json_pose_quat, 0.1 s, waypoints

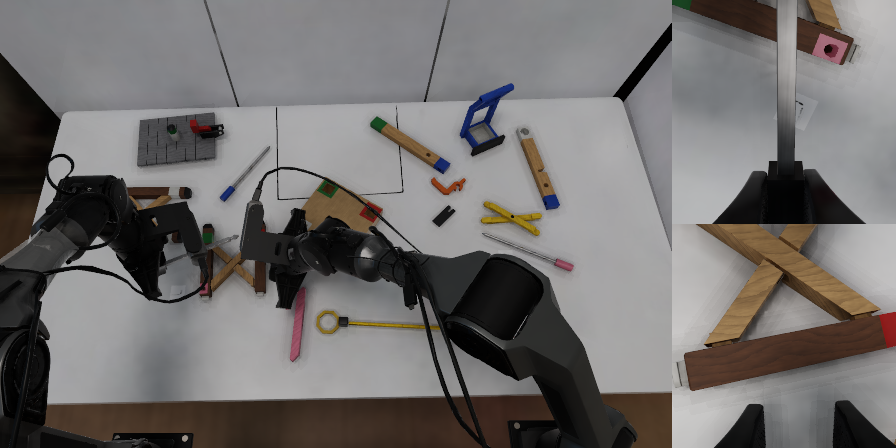R 315 116 44, 23 43 -87, 97 -16 17, 29. L 293 302 106, -3 0 -100, -93 -37 3, 14. Camera 1 4 861, 43 1 -90, -3 -100 -2
{"right": {"position": [0.315, 0.116, 0.044], "rotation": [0.088, -0.725, -0.642, -0.235], "gripper": 0.029}, "left": {"position": [0.293, 0.302, 0.106], "rotation": [0.009, 0.828, -0.561, -0.011], "gripper": 0.014}}

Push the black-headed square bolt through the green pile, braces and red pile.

{"right": {"position": [0.321, 0.116, 0.036], "rotation": [0.175, -0.678, -0.690, -0.184], "gripper": 0.030}, "left": {"position": [0.324, 0.291, 0.051], "rotation": [0.001, 0.721, -0.693, 0.001], "gripper": 0.000}}
